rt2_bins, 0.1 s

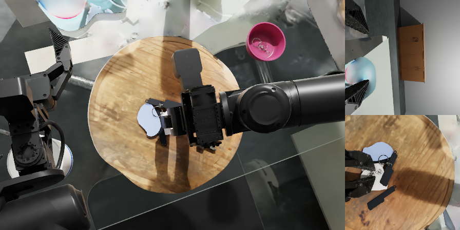R 250 -10 42, 11 2 -99, -13 -99 -4, 13. L 485 232 219, 96 -11 -24, -12 -99 -1, 95. Camera 203 141 867, 7 -18 -98, -32 -94 15

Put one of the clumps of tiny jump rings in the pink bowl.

0 127 126 136 128 128 128 243 128 128 128 128 128 128 0
